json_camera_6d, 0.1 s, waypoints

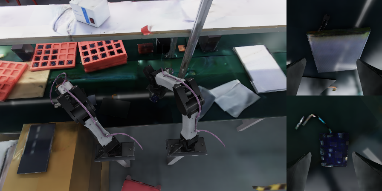R 88 -11 1045, 24 20 95, 75 59 -31, 72. L -377 45 1036, -2 38 92, -27 -89 36, 86. Camera 943, -1 -49 -87
{"right": {"position": [0.088, -0.011, 1.045], "rotation": [0.619, -0.786, 0.007, 0.748, 0.586, -0.312], "gripper": 0.072}, "left": {"position": [-0.377, 0.045, 1.036], "rotation": [-0.963, 0.240, -0.121, -0.268, -0.893, 0.362], "gripper": 0.086}}

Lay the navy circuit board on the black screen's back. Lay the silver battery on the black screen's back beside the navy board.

{"right": {"position": [0.090, 0.003, 1.061], "rotation": [0.619, -0.785, 0.025, 0.742, 0.574, -0.345], "gripper": 0.072}, "left": {"position": [-0.377, 0.046, 1.043], "rotation": [-0.962, 0.249, -0.112, -0.273, -0.891, 0.363], "gripper": 0.087}}
